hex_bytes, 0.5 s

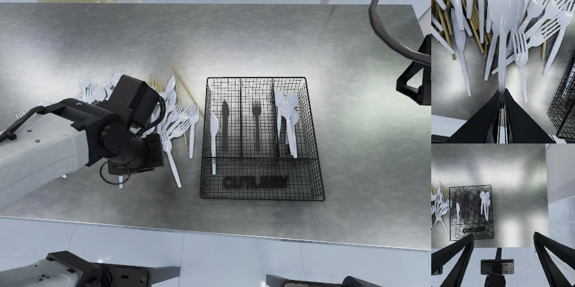R 264 241 189, 3 87 49, 100 1 -7, 98. L -176 504 203, -3 98 20, 99 0 16, 8. Camera 560, -4 90 43, 100 5 0

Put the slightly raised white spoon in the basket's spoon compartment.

8008008008008008000008117FE7C57F68037FDFA8
